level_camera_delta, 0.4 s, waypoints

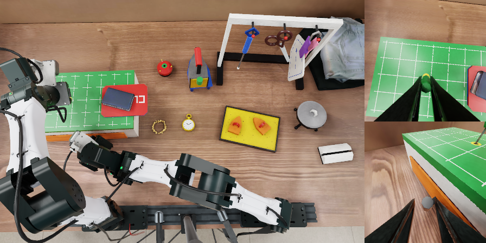R -332 847 199, -76 49 43, 49 0 87, 37. L -379 742 344, -7 86 50, 99 0 14, 16. Camera 903, 0 95 32, 100 0 0

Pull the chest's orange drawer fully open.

R500499503500500500499 L502517498501501501484
